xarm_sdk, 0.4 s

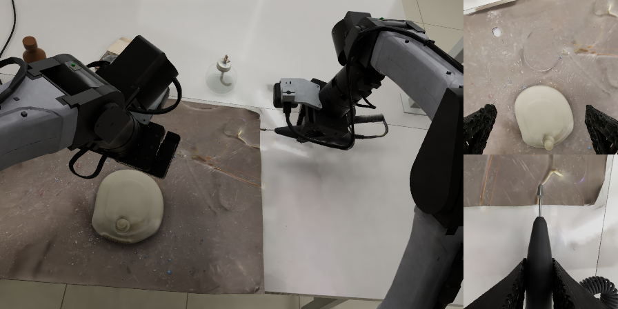R 401 -273 63, -1 25 -97, 99 -14 -5, 27. L 333 31 116, 32 -16 -93, -40 -92 2, 94. Camera -6 6 699, 48 -19 -86, -9 -98 16
right.set_servo_cartesian([401.5, -272.9, 63.1, -177.2, -14.4, 81.3])
right.set_gripper_position(244)
left.set_servo_cartesian([332.7, 31.3, 116.1, 179.0, -21.1, -23.1])
left.set_gripper_position(850)

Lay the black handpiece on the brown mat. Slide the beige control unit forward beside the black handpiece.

right.set_servo_cartesian([397.1, -242.6, 75.0, -179.1, -15.6, 68.1])
right.set_gripper_position(83)
left.set_servo_cartesian([319.6, 94.7, 140.3, 180.2, -23.3, -18.5])
left.set_gripper_position(847)
